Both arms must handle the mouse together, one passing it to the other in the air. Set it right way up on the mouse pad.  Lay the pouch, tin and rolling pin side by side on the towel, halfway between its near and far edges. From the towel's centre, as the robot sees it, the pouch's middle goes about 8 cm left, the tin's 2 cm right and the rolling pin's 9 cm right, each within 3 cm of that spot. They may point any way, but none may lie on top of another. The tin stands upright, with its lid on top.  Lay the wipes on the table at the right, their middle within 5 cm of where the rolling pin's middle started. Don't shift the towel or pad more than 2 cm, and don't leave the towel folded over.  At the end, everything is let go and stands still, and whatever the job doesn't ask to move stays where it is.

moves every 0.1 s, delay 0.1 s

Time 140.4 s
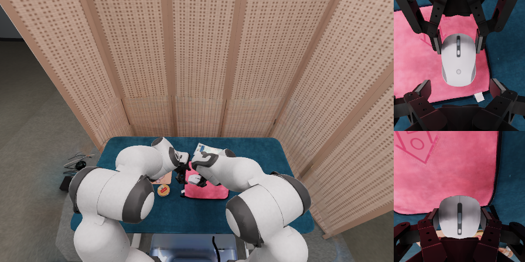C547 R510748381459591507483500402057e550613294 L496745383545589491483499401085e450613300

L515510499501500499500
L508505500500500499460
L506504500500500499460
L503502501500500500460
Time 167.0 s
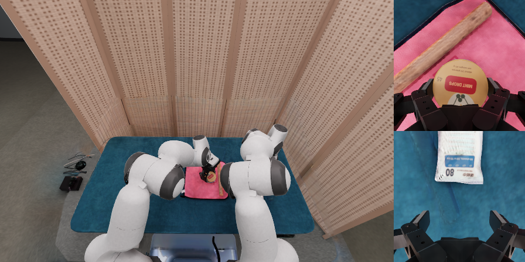C547 R612745411499600499404500526085e551631323 L530767396526594477436499424072e469636327

L500504501
L501502500500500500514
L501501500500500500513
L501500501501500499513
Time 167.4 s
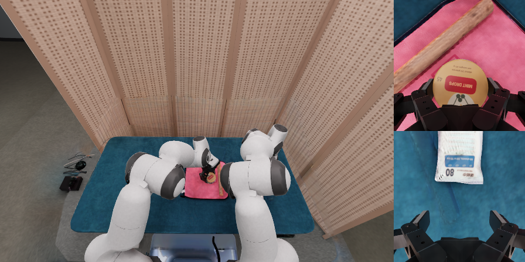C547 R612745411499600499404500526085e551631323 L530769396525594477435499424075e469637328

L500499501501500499507
hold
hold
hold
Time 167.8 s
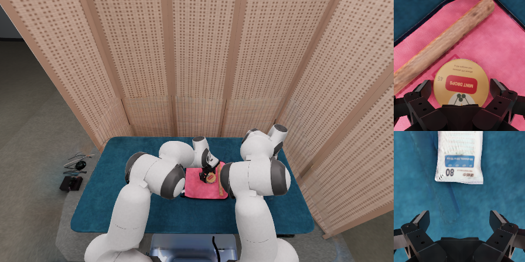C547 R612745411499600499404500526085e551631323 L530769396526594478436500424085e469637328

hold
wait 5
L500494500
L500487500
L489474497499501500500
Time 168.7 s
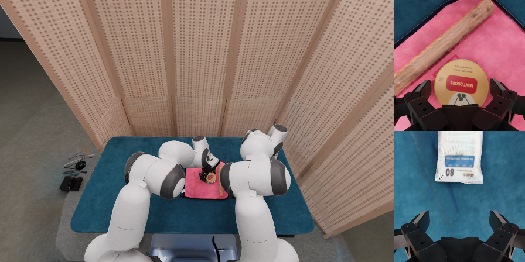C547 R612745411499600499404500526085e551631323 L530768396526594478435501424085e468636327

L478466494
L455470488497504500500
L441479484496507499500
L433493482495509498500
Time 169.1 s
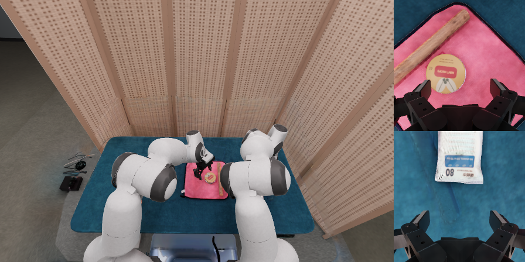C547 R612745411499600499404500526085e551631323 L518755393526593475432499427085e462628321

L435497483495509497500
L438499481493511497500
L437500483493512496500
L436500484493512496500
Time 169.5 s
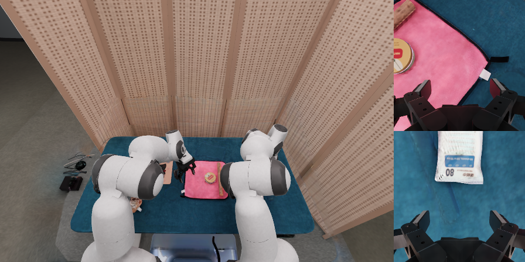C547 R612745411499600499404500526085e551631323 L490754385526589463422497438085e451623318

L435500483493512496500
L436499482492513497500
L436499484492513497500
L435501485493512497500
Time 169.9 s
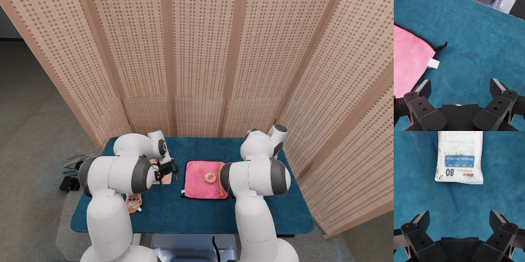C547 R612745411499600499404500526085e551631323 L463754378524583449411497454085e443623319

L435502485493512496500
L435501483493512497500
L436501485493511498500
L441503487494509498500
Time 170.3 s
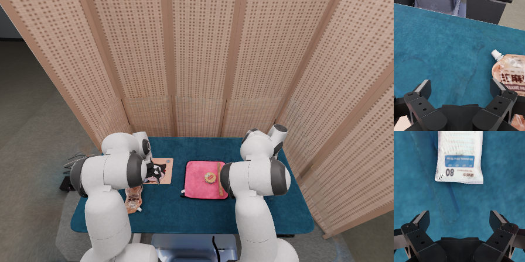C547 R612745411499600499404500526085e551631323 L435755370518576437405498470085e436625322

L445505487495507498500
L457508490497505499500
L467509493498504500500
L482510497498503500500
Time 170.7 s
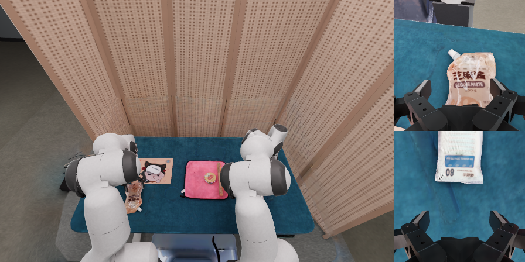C547 R612745411499600499404500526085e551631323 L415757365515572432402500479085e430629325

L490510499
L496506500
L497501501
L497498501
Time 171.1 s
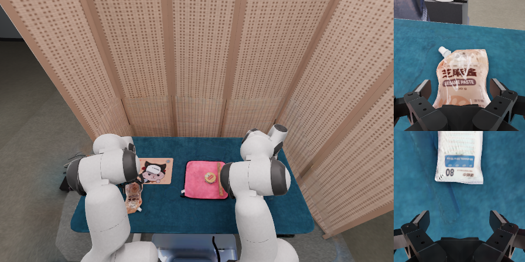C547 R612745411499600499404500526085e551631323 L411761364514571431402501480085e429631328

L498499500
hold
hold
hold
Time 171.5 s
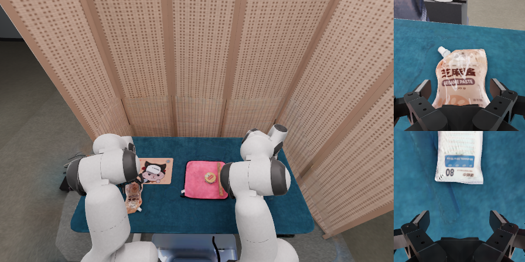C547 R612745411499600499404500526085e551631323 L411760365514571431402500481085e429631328

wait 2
L500505497
L501510493
L501516490
L502518489
L501516494
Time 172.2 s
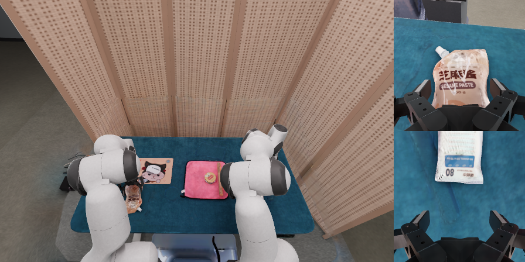C547 R612745411499600499404500526085e551631323 L411764361514570430402500481085e429632328

L500513500
L499510505
L499509505
L499509505
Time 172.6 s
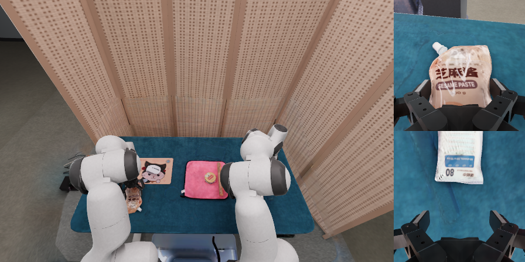C547 R612745411499600499404500526085e551631323 L411769360513570430402500481085e429633330

L499509505
L499508505
L500506504
L500505504
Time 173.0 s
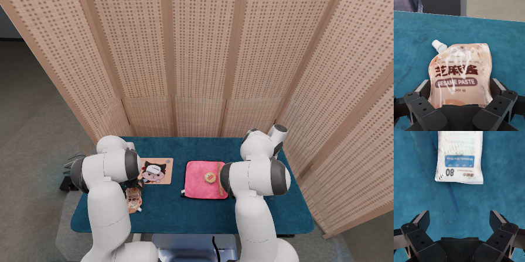C547 R612745411499600499404500526085e551631323 L411770361513570430402499481085e428635331

L500505503
L500504503501500500460
L500503503501500500460
L500503502501500500460
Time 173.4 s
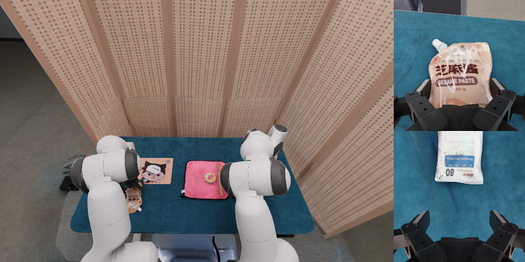C547 R612745411499600499404500526085e551631323 L411770361513570430402500481081e428635331

L500504501501500500460
L500504501501500500460
L500504501501500500460
L500504501
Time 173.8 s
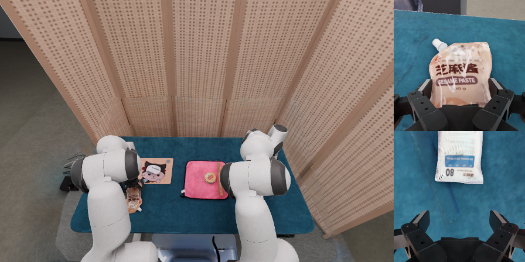C547 R612745411499600499404500526085e551631323 L411770362513570430402500481079e428634331

L500504501
L500504501
L500504501
L500504501
L500504501
L500504501
L500504501
L500504501
L500497501
L500490501
L510475504
L520462506
L542464514499502500490
L557475520499503500490
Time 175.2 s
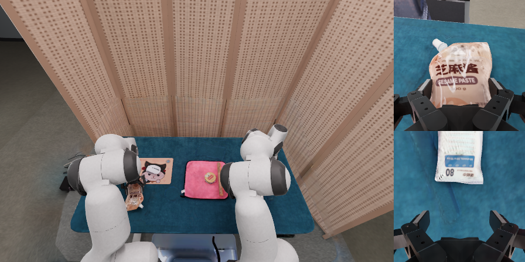C547 R612745411499600499404500526085e551631323 L417760364513571431402500482079e431630327

L565489522499504500490
L563492523499503500490
L559494523499503499490
L560496524499504499490
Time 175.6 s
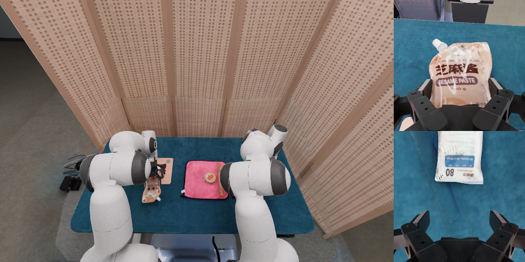C547 R612745411499600499404500526085e551631323 L443756374508571430401500488079e439631329

L562497523499504500490
L563496523499504500490
L562495524499504500490
L561496525499504500490
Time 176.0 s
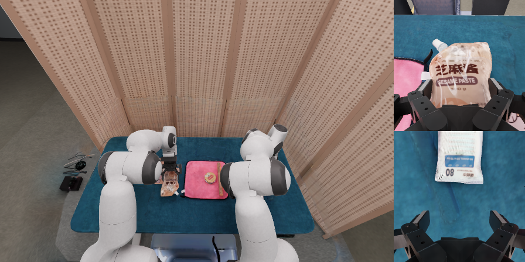C547 R612745411499600499404500526085e551631323 L470756384504571430400500494079e448638335

L559500523499503500490
L557504522499503500490
L546509519
L536513516498501500490
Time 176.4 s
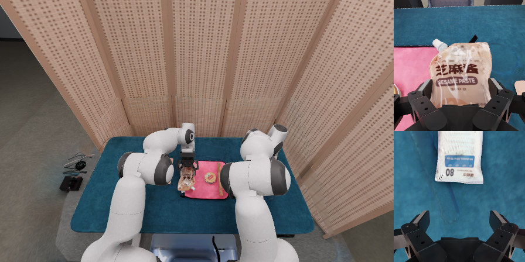C547 R612745411499600499404499526085e551631323 L492757392500572430400500499078e456650341

L520515509
L511515505
L504511501
L502508501
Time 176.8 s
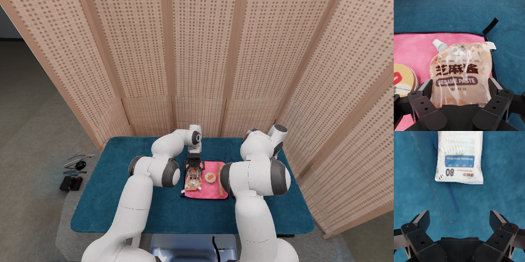C547 R612745411499600499404499526085e551631323 L503766396500571429400500500078e462664346

L500504500
L500502500
L500500500500501500514
L500500500500501500507
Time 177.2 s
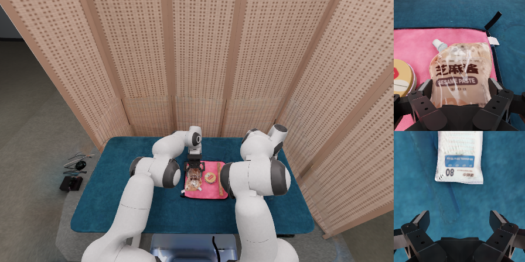C547 R612745411499600499404499526085e551631323 L503769396500571429400500500078e462666347

L500499500500501500507
L500498501
L500496501
L500495500
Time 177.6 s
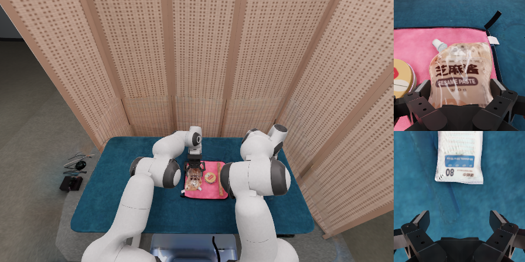C547 R612745411499600499404499526085e551631323 L503769396500571429400500500085e462666347

L500494499
L500493499
L499491499
L499491499
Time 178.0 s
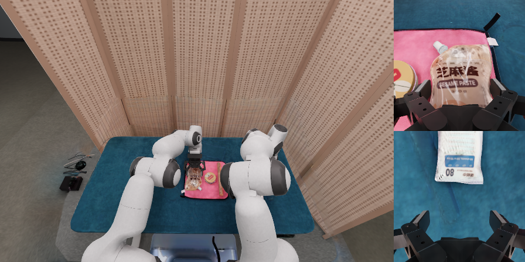C547 R612745411499600499404499526085e551631323 L503767397499571429400500501085e462665346

L499494498
L500498498
hold
hold
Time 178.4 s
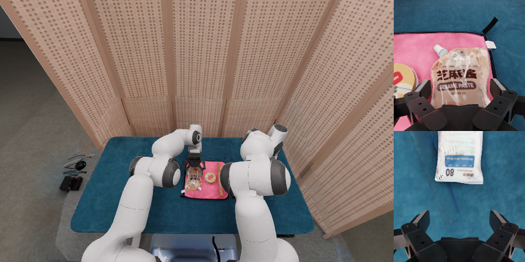C547 R612745411499600499404499526085e551631323 L503765397499571429400500501085e462664346

hold
L501492499
L501485499
L496467499
L493455499
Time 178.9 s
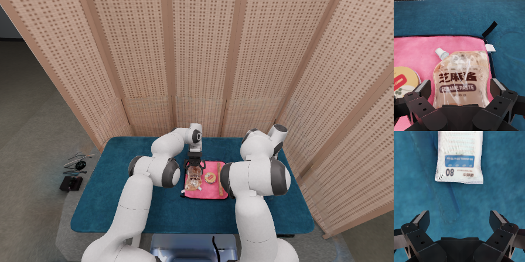C547 R612745411499600499404499526085e551631323 L503761397499571429400500501085e461661345

L484447499
L478448498
L477461497
L479471498
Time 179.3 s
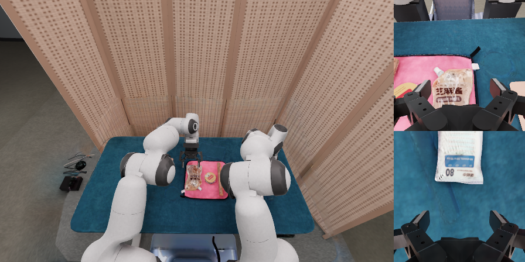C547 R612745411499600499404499526085e551631323 L496740397500571429400500500085e457650341

L487484498
L491490498
L496496498
L498499499
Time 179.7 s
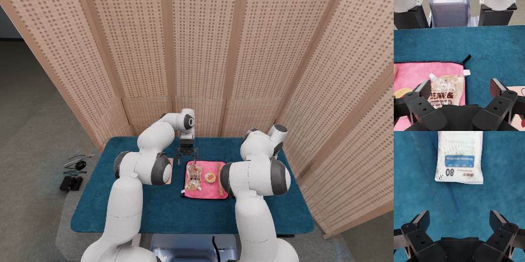C547 R612745411499600499404499526085e551631323 L491733397500571429400500500085e455645339

hold
hold
hold
hold
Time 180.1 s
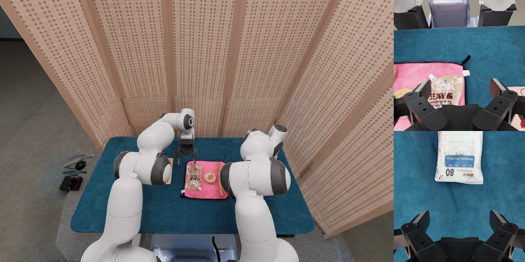C547 R612745411499600499404499526085e551631323 L491733396500571429400500501085e455645339

hold
hold
hold
hold
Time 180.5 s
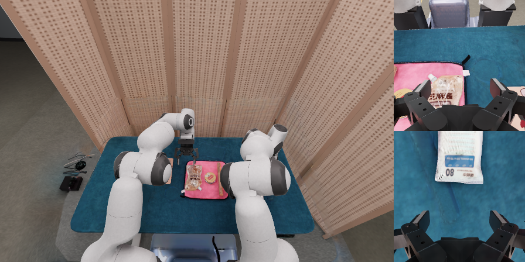C547 R612745411499600499404499526085e551631323 L491733396499571429400500501085e455645339

hold
hold
hold
hold
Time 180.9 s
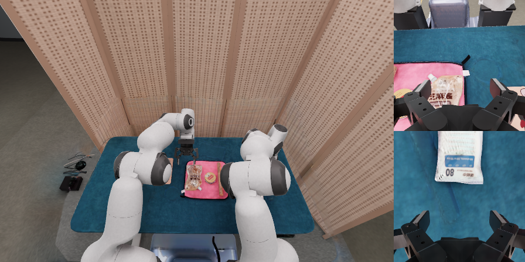C547 R612745411499600499404499526085e551631323 L491733396499571429400500501085e455645339

done
